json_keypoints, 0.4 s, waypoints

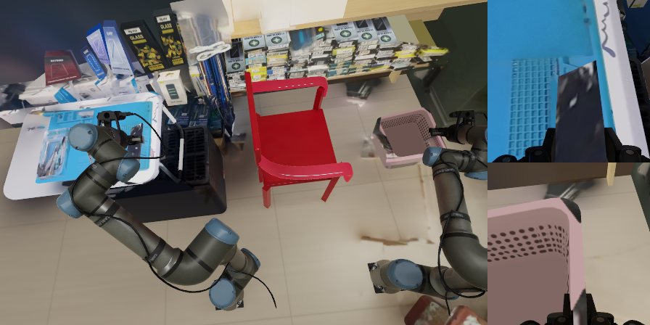R 569 -640 375, 62 7 -78, -2 -99 -10, 12. L 546 616 645, 48 -3 -88, -6 -100 1, 47. Camera -21 171 1516, 43 4 -90, -10 -99 -9
{"right": {"points": [494.4, -648.8, 468.8, 569.0, -624.2, 376.7, 568.5, -656.3, 373.3]}, "left": {"points": [488.7, 620.3, 750.4, 544.1, 583.1, 645.1, 547.8, 649.8, 644.7]}}

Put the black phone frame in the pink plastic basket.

{"right": {"points": [477.8, -580.3, 614.6, 551.9, -560.4, 521.8, 551.9, -580.3, 519.7]}, "left": {"points": [440.5, 536.2, 785.3, 497.5, 519.5, 680.2, 498.9, 546.5, 680.1]}}
